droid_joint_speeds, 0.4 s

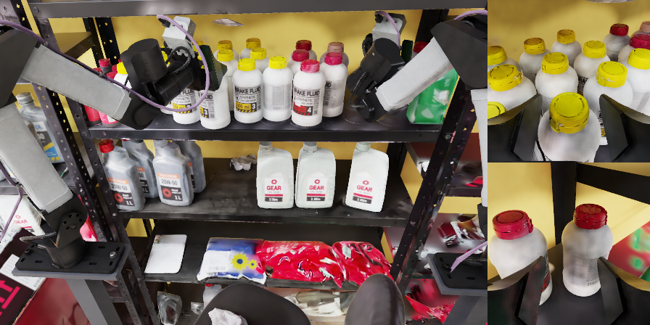R joints 31 116 63 84 69 -30, 468 -310 128, 75 -64 18, -65 -76 2, 58. L joints -37 83 38 56 -10 3, 374 153 156, 88 -45 18, -45 -89 -1, 66. Camera -411 2 450, 80 9 -59, 8 -100 -4

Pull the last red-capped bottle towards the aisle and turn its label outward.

[0.00, 0.05, 0.07, 0.04, 0.05, -0.05, 0.33, 0.12, -0.01, -0.01, 0.00, 0.14, -0.04, 0.25]
